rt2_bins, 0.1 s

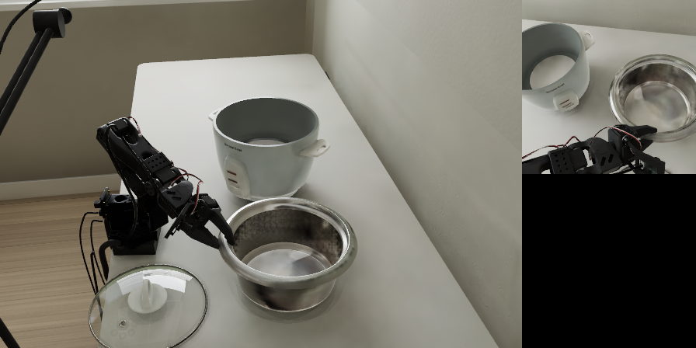R 166 -139 112, 69 -61 -39, -62 -21 -76, 10. Camera 206 -766 661, 2 83 -56, 100 -2 0

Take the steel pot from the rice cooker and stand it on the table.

0 128 128 126 127 126 128 254
